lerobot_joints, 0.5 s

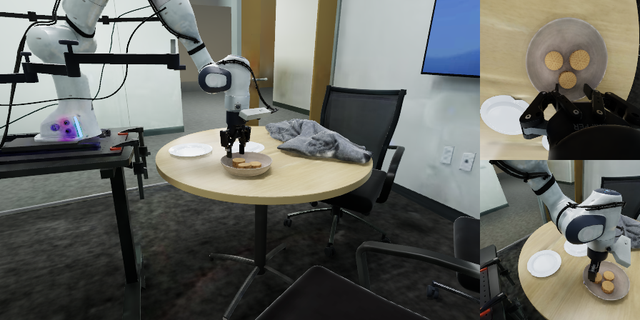R joints -28 41 8 -111 -15 150 -135, 564 -204 53, -3 -3 -100, -83 -56 4, 64. Camera 326 -1248 415, 22 91 -34, 97 -24 0
{"j1.pos": -27.8, "j2.pos": 41.4, "j3.pos": 7.8, "j4.pos": -111.4, "j5.pos": -14.6, "j6.pos": 150.1, "j7.pos": -134.5, "grip.pos": 73}

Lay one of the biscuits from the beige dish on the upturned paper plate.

{"j1.pos": -29.9, "j2.pos": 42.4, "j3.pos": 9.5, "j4.pos": -110.4, "j5.pos": -13.5, "j6.pos": 151.4, "j7.pos": -136.7, "grip.pos": 73}
